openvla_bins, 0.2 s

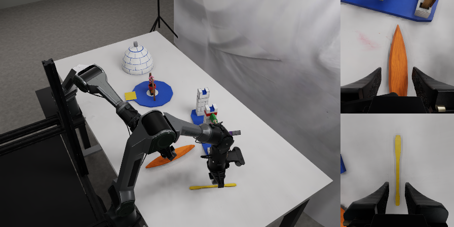R 163 236 1135, 0 73 69, 8 68 -73, 29. L -2 146 1233, 45 46 76, 49 59 -64, 56. Camera 1009, 0 -73 -69

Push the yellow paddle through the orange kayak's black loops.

128 139 138 128 128 128 72 128 128 128 128 128 128 144
